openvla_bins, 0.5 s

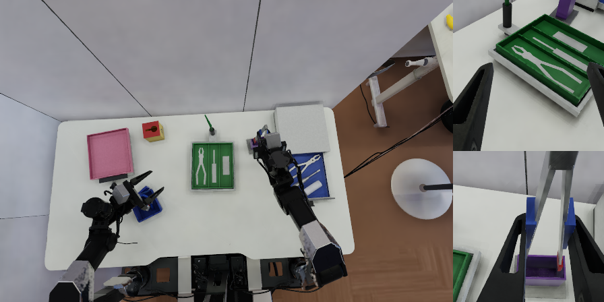R 126 -60 805, -19 -80 56, 98 -21 3, 29. L -241 103 781, 76 -58 29, 64 72 -25, 69. Camera 960, -1 -20 -98

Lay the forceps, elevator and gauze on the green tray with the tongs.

128 128 128 128 128 128 69 109 136 106 147 145 159 183
